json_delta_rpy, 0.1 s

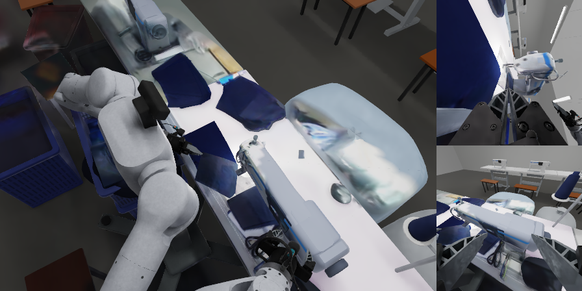R 250 -400 347, 75 31 -59, 38 -92 0, 82. L 213 111 80, 66 -72 -24, 11 -23 97, 1. Camera -29 -472 1180, 26 45 -85, 87 -49 0

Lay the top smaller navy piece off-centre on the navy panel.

{"left": {"position": {"x": 5.5, "y": 13.0, "z": -0.6}, "grip": 0.00}}
